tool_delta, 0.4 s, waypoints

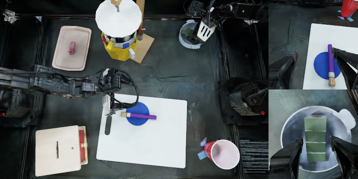R 279 672 424, -29 94 16, 50 0 87, 50. L 5 580 126, 89 46 2, 5 -7 -100, 67. Camera 721, 1 97 24, 100 -1 0

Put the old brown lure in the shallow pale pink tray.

R499500490500500500501 L501500496501503498473
